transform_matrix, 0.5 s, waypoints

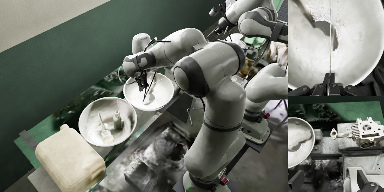R 346 -290 398, 48 0 -88, -1 -100 0, 88. L 522 62 163, 0 0 -100, -96 29 0, 5. Camera -53 671 1070, 44 -48 -76, -74 -67 0
right matrix: 0.877 -0.012 0.481 0.346 -0.013 -1.000 -0.002 -0.290 0.481 -0.004 -0.877 0.398; gripper: 0.088
left matrix: -0.287 -0.958 -0.003 0.522 -0.958 0.287 0.004 0.062 -0.003 0.004 -1.000 0.163; gripper: 0.005

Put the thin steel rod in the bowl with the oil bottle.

left matrix: 0.295 -0.956 -0.001 0.480 -0.956 -0.295 0.006 0.212 -0.006 0.000 -1.000 0.167; gripper: 0.000
